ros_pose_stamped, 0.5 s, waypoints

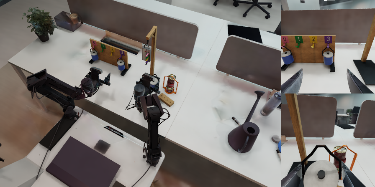R 406 -90 174, 100 -5 -6, -5 -100 5, 65. L 295 217 190, 100 9 -2, 9 -100 -1, 74. Camera -399 -448 1189, 53 30 -80, 49 -87 0
right_pose: {position: {x: 0.4064, y: -0.0900, z: 0.1744}, orientation: {x: 0.729, y: -0.003, z: 0.684, w: 0.035}}
right_gripper: {position: 0.0653}
left_pose: {position: {x: 0.2948, y: 0.2170, z: 0.1897}, orientation: {x: -0.713, y: -0.030, z: -0.700, w: 0.037}}
left_gripper: {position: 0.0743}

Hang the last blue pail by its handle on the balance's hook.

right_pose: {position: {x: 0.3967, y: -0.0413, z: 0.2091}, orientation: {x: 0.654, y: 0.016, z: 0.756, w: -0.009}}
right_gripper: {position: 0.0248}
left_pose: {position: {x: 0.2947, y: 0.2172, z: 0.1895}, orientation: {x: -0.713, y: -0.030, z: -0.699, w: 0.037}}
left_gripper: {position: 0.0738}
